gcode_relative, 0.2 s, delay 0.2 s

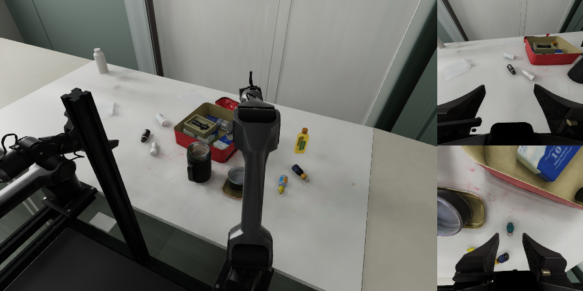R 404 -183 58, 8 -19 -98, 98 21 4, 47. L 166 281 126, 88 -6 -46, -10 -99 -5, 100. Camera -285 -358 703, 67 32 -67, 43 -90 0

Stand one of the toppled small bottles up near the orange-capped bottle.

T1 G91 G1 X-0.1 Y-1.3 Z-9.6 A0.0 B-0.1 C0.0 S45.6
